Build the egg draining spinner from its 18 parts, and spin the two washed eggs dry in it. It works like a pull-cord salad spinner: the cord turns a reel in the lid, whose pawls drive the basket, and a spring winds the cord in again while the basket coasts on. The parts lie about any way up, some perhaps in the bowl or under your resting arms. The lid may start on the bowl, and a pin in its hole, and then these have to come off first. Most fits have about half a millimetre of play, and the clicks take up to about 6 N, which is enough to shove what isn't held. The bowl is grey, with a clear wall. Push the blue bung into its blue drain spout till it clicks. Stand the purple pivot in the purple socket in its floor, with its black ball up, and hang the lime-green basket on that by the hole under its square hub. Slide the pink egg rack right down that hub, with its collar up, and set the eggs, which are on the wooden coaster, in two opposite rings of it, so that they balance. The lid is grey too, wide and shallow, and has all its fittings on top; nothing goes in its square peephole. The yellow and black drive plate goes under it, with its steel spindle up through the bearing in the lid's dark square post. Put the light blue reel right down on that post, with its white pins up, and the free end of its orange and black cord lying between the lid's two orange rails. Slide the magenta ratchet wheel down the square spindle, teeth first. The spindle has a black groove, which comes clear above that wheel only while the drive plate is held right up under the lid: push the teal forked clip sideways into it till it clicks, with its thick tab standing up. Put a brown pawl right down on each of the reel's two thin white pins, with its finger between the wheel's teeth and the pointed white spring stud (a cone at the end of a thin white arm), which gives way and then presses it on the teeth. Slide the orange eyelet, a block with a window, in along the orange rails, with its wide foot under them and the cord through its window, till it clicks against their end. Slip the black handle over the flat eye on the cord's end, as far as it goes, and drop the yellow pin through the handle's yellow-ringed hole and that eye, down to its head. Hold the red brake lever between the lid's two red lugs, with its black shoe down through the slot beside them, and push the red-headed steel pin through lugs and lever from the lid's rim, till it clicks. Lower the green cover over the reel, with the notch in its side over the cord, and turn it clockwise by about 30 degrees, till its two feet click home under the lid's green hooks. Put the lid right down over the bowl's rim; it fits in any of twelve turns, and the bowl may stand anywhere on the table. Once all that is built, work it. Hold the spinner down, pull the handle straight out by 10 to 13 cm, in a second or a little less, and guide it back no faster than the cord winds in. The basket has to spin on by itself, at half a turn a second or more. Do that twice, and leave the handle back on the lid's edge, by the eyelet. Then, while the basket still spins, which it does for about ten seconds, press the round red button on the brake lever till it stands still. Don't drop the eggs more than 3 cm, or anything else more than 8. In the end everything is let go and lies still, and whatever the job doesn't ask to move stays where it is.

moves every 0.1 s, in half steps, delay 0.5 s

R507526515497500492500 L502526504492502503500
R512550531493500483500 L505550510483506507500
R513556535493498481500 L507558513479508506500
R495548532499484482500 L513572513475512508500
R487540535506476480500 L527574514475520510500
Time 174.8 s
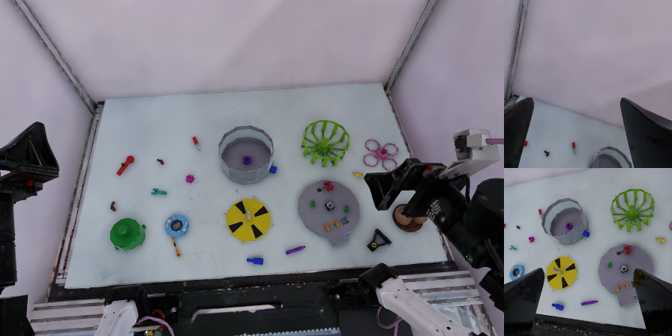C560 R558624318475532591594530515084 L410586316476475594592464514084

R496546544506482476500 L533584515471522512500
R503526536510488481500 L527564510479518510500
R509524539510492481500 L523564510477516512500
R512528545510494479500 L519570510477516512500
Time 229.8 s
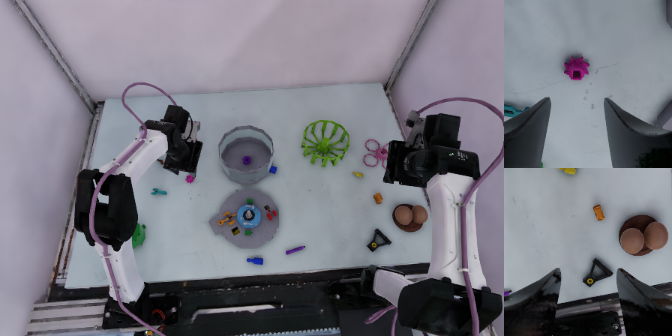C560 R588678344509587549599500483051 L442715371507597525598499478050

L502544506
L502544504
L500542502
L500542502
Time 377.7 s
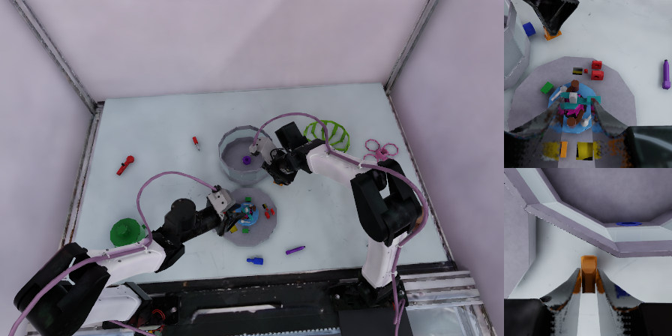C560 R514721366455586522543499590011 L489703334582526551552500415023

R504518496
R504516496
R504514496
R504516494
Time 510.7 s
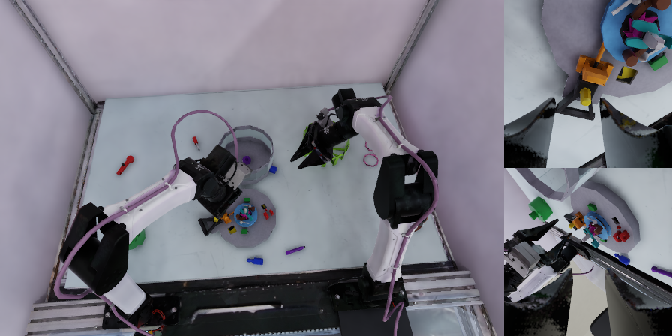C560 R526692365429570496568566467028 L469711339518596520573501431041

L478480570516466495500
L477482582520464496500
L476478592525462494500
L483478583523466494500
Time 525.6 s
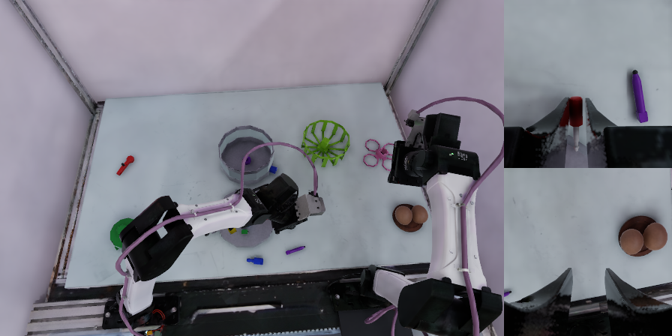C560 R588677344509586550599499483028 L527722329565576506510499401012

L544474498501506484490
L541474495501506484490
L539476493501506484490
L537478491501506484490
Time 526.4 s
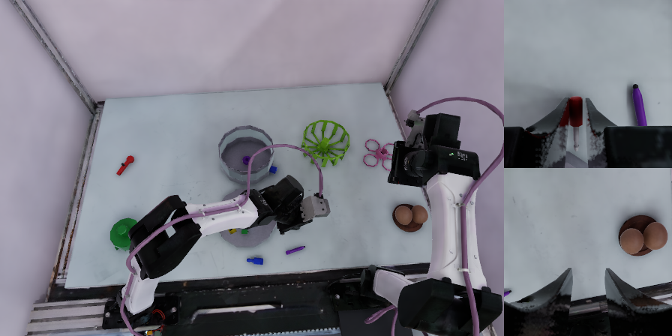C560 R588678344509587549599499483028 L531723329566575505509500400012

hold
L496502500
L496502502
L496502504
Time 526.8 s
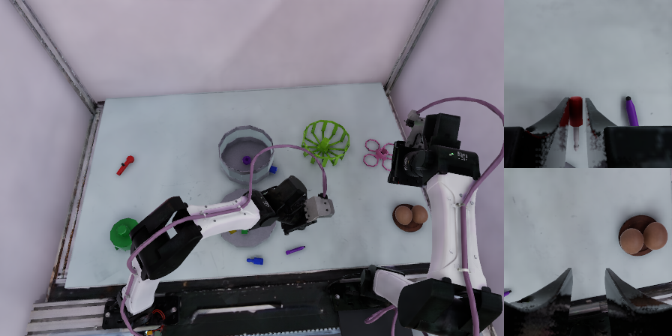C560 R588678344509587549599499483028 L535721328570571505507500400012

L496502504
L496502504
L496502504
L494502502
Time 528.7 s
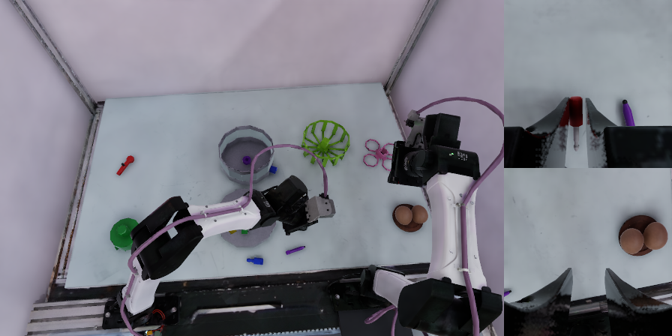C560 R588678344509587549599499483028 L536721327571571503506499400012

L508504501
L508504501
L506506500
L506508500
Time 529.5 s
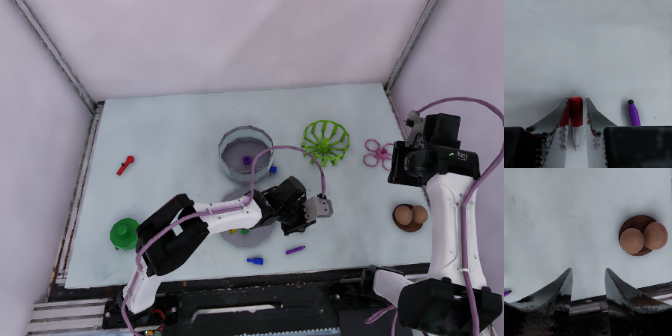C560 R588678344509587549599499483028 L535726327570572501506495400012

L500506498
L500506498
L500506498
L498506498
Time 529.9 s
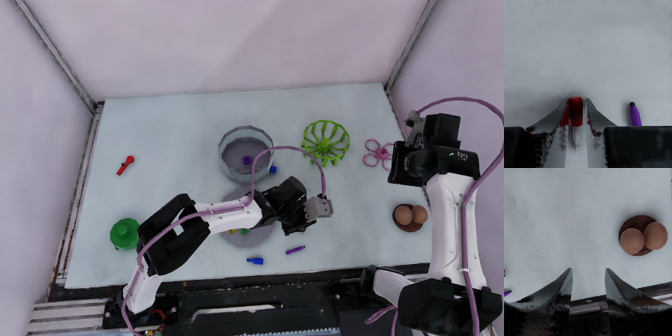C560 R588678344509587549599499483028 L535726328570571501506495400012

L498506498
L496506498
L496506498
L496506498
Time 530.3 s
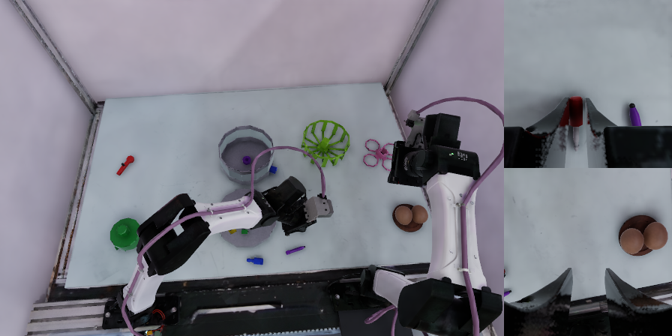C560 R588678344509587549599499483028 L536726328571570501506495400012

L494506498
L494506498
L496506498
L500500500500500500490
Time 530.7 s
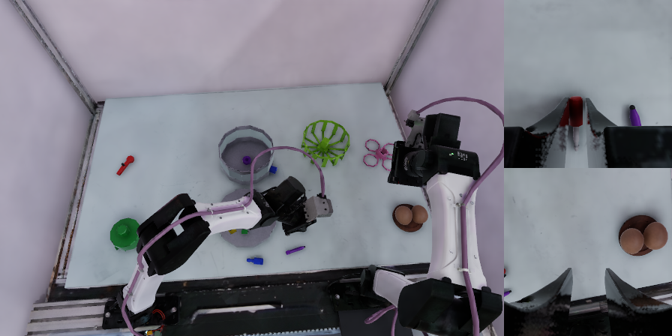C560 R588678344509587549599499483028 L536726328572569501506495400012

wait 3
L500500500500500500531
L500500500500500500531
L500500500500500500528
L502496502
L502496502
L502496502
L502496502
L502496502
L502496502
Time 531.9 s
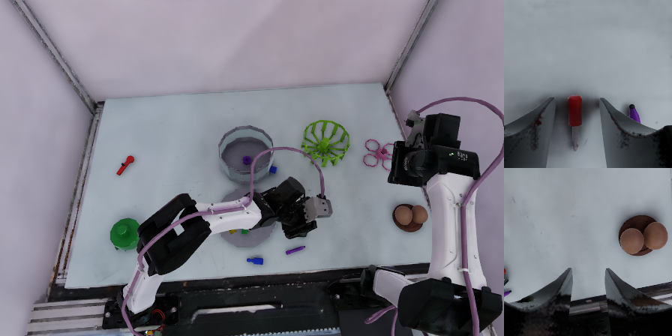C560 R588678344509587549599499483028 L536726327572570500506494400041

L502496502
L502496502
L502496502
L502496502
L502496502
L502496502
L502496502
L502496502
L502496502
L502496502
L502496502
L502496502
L502496502
L502496502
L502496502
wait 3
L496490500
L492480501
L480462502
L472444504
L451428512500496500500
L436418517500492500500
L433428515500492502500
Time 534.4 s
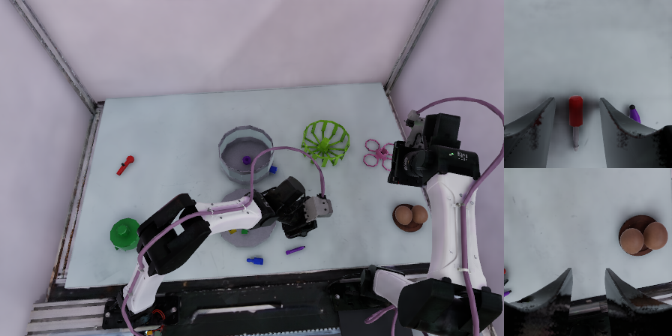C560 R588678344509587549599499483028 L536726328572570501506494400041

R480502504498500506505 L423442512498492506500
R459502507493498511505 L417456507495492510500
R443504509491496517500 L409460509493492511500
R449498508493494513500 L428470500495494510500
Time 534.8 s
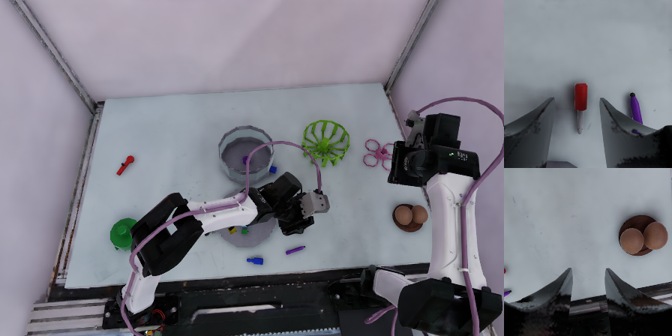C560 R588678344509587549599499483028 L532721330571571502509494401041

R439488513495496518509 L428468502495494508500
R426484516494496522509 L426468502495494508500
R408484521492494527506 L413468505495494510500
R425488514492496523500 L430474500495496508500
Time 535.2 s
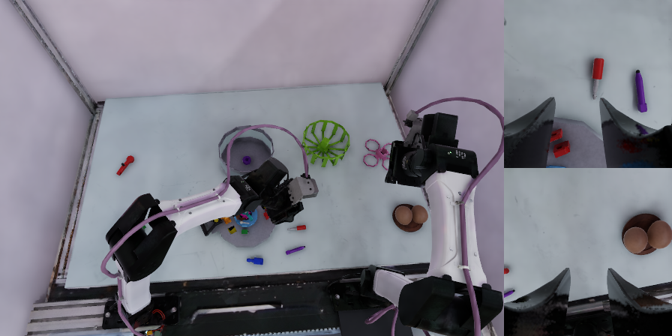C560 R586679344507588547598501483032 L523711335570571507517494402041

R425488510490496523506 L425478504495494508500
R419486509490496525506 L423482504495494508500
R405486514490494529505 L413482507495492510500
R423488512492496523500 L432484502495496508500
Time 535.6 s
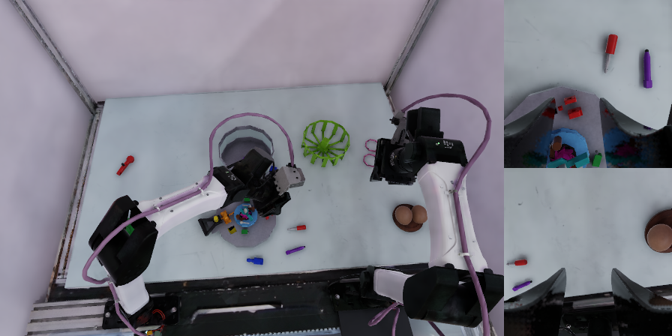C560 R578680346499591542599508485040 L513705338567574510523492403041

R423488510490496525500 L425488504495494508500
R419484509490496525500 L425496504495494508500
R405484514488494529500 L415496509495492508500
R421486510490494523500 L431494504498496506500
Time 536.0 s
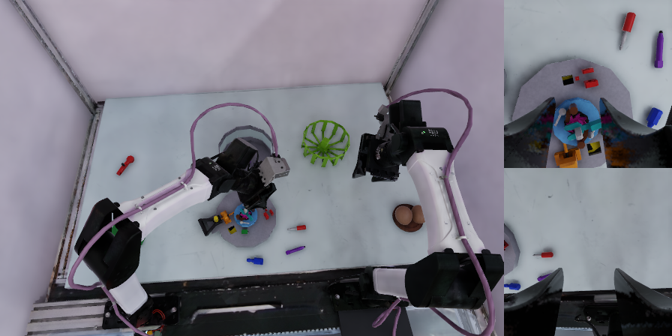C560 R567681348488592536597518486046 L502702342563576513530491405041

R421486510490496525500 L427496506498494506500
R417484509490496527500 L426500502495496508500
R403480514489494531500 L415502505495494508500
R419482511492494525500 L432500502496496506500
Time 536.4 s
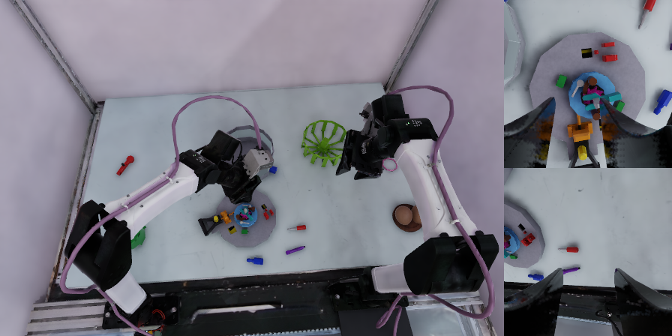C560 R556681350477593530595528487046 L491700346559579516538490408041

R417482513492494527500 L429498504496494506500
R414480517494494530500 L431496504496494506500
R400478524493492534500 L421494510497494508500
R416480521496494528500 L437492509500496506500
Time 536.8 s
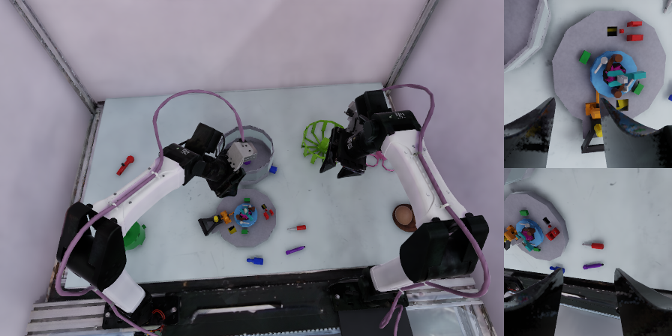C560 R546682352467592523592537486046 L480700351555581519545491411041

R414480521496494528500 L435490513500494506500
R410476519496494530500 L433492515497494508500
R396474524495492534500 L420494518497492508500
R414476519498492530500 L435498515497494508500
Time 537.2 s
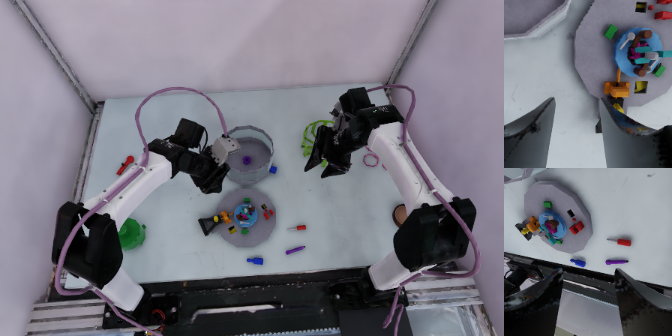C560 R535683353457589515588545484046 L469701354551584520551489415041

R412476519495492532500 L431508512493494507500
R410474519493494532500 L431514510491494509500
R396472522493492536500 L422514516489492509500
R413474515496492530500 L435512511491494509500
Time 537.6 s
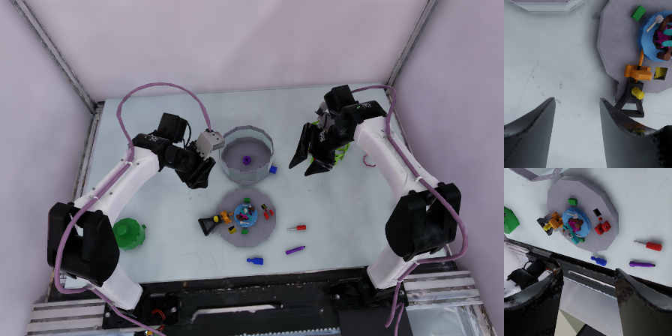C560 R525683355448585509583553482046 L458699357548585524557491418041

R413474513493492532500 L433512511491494509500
R411470515493492534500 L433512509491494509500
R396468522493492538500 L423510514491492509500
R413472515495492532500 L437512509491494507500
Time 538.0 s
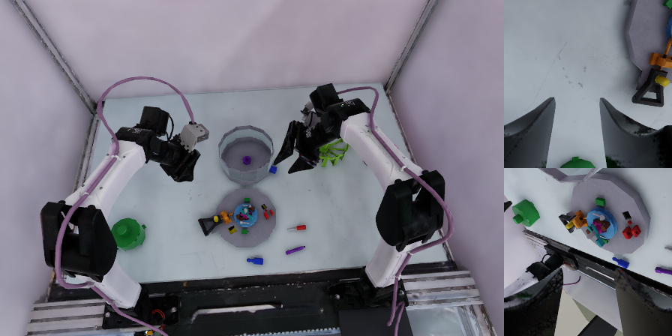C560 R514684358439579504577561480046 L447698362543586527563492423041

R415472511495490532500 L431514508491494507500
R417466511495492532500 L433518509489494507500
R408462517495490536500 L422518516489492509500
R423468510498490530500 L439518509491494507500
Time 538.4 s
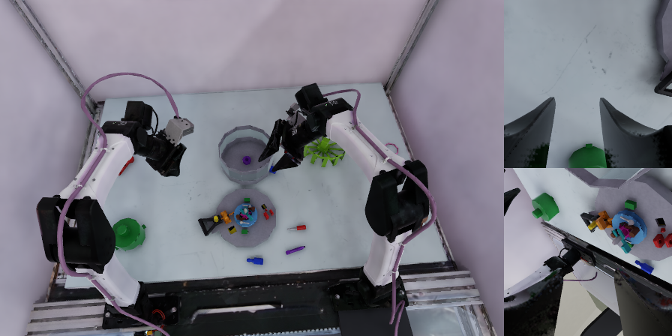C560 R503684360431572498570567477046 L436698366538588528569493428041

R435470505498492526500 L435524507489492507500
R448468502500492522500 L435530507489494507500
R450464504500492522500 L428534516489492507500
R456466502502492520500 L443532509492494505500
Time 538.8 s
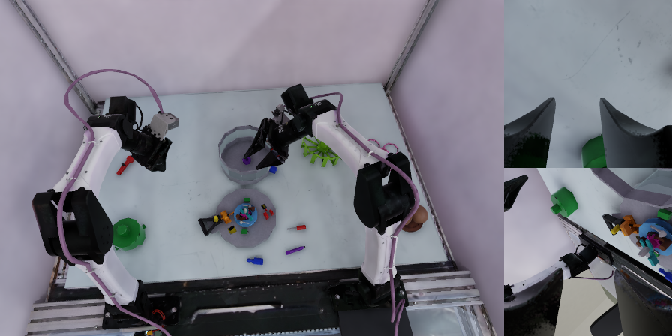C560 R493685362423564493563573474046 L425699370533590529574494433041

R464472499503492516500 L439538505492494505500
R476472496503494514500 L439540507491494507500
R480472496505494512500 L432546519491492507500
R482474495505494510500 L449542514494494505500
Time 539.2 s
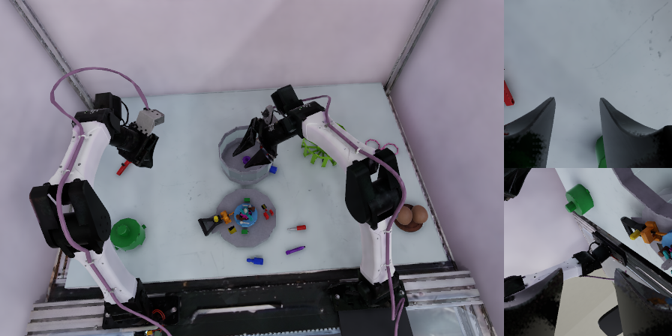C560 R485685364419557490558577472046 L414701374528591530579496439041

R482476495505492510500 L449542512494494505500
R484478495505494508500 L451536510496496506500
R488482495504494506500 L448534518498496506500
R494492498 L455536516496496506500
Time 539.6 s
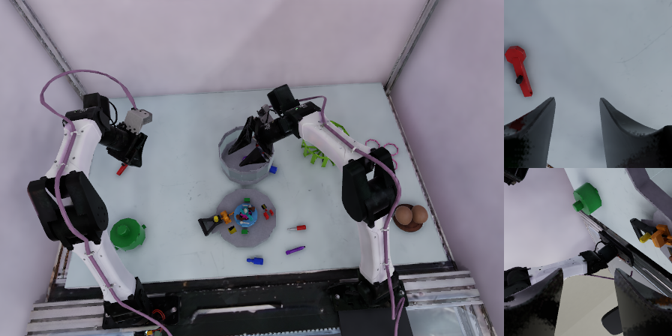C560 R483684365417554489555578471046 L403705377523593529583497444041

L463534511496498504500
R502504502 L469526510498498504500
R502506500 L473522506
R502506500 L479518506498500504500
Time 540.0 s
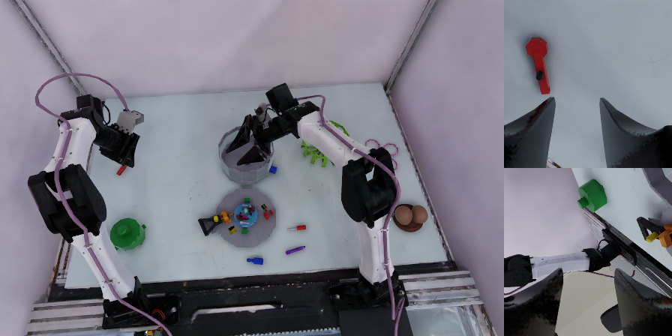C560 R481682364415552488553581473046 L395710379519594528586497449041

R504504500 L481518507
R504502500 L481520507
R504502500 L482520503498502502500
R504502500 L486520501
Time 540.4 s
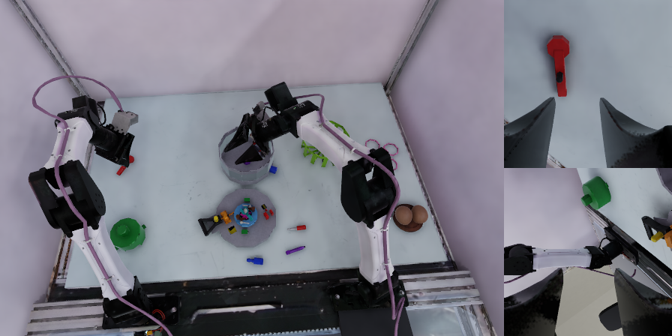C560 R480680364414550488552582474046 L389714381517595527588498453041

L492516499
L494514500
L496512500
L496510502
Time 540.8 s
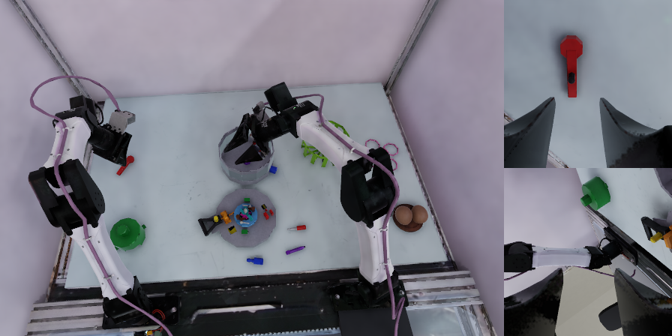C560 R480681364414550487552582474046 L386715383515595528589500454041

L496510502
L498512500
L498512498
L500508498
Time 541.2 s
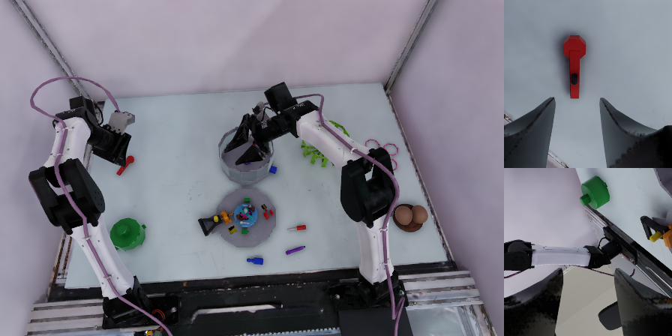C560 R480681364415551487552581474046 L385716383515595527589499454041

L500506496
L500506496
L502504496
L502504496
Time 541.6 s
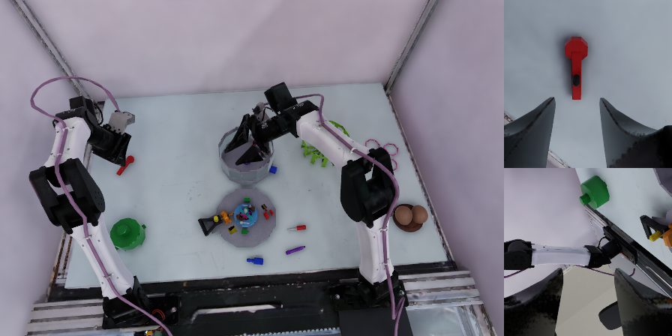C560 R480681364415551487552581474046 L385717383515595527588500453041

L502504496
L502504496
L502502496
hold
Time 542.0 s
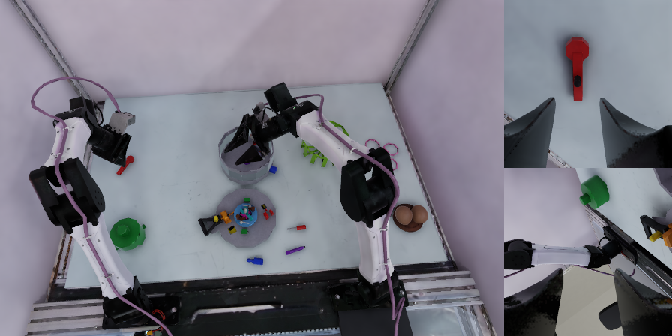C560 R480681364415551487552581474046 L385717383515595527588500452041

hold
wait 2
L504510504
L507520509498498500500
L507530513
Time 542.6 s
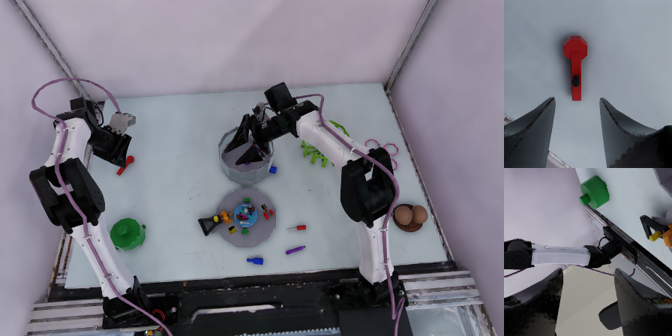C560 R480681364415551487552581474046 L385718383515595527588500452041

L505536512
L505526512
L505518512
L507514511
L507516511
L509520507
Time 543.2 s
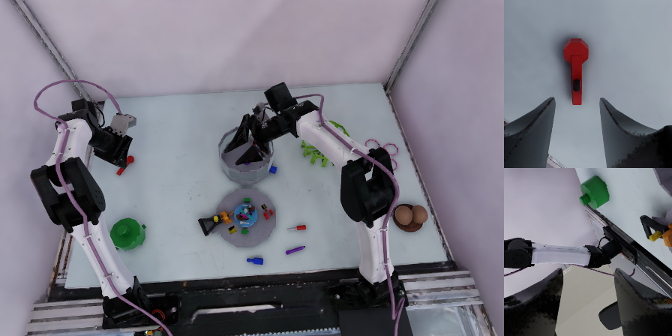C560 R480681364415551487552581474046 L385720383515595526588499453041

L509520507
L509520507
L509518509
L509514507
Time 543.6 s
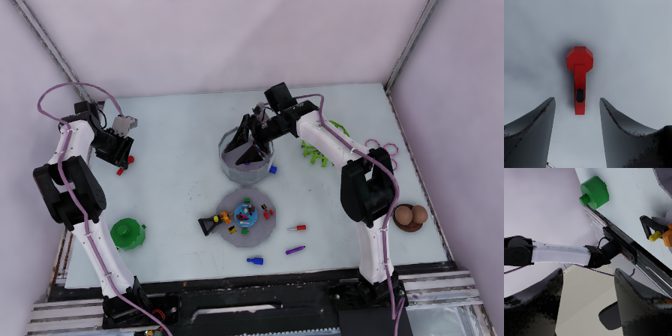C560 R480681364415551487552581474046 L385723384515595526588499453041

L512510505
L512504505
L512502505
L510500505
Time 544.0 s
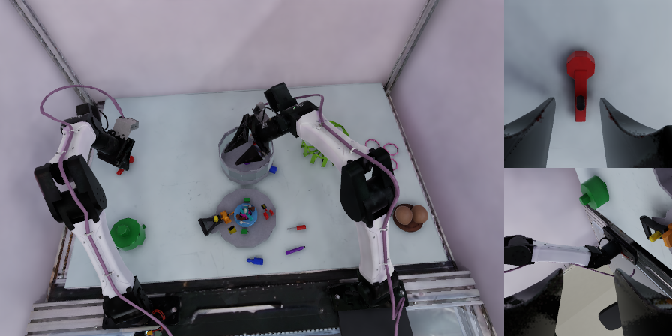C560 R480681364415551487552581474046 L384726384515595526588499453041

L512500505
L510502505
L508502505
hold
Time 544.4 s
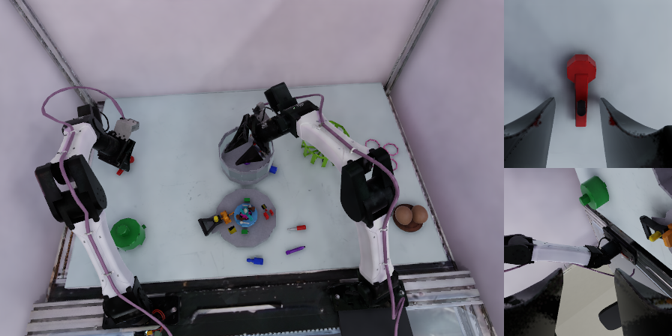C560 R480681364415551487552581474046 L384727385515595526588499453041

hold
hold
L498496502
L498496502
L498496502
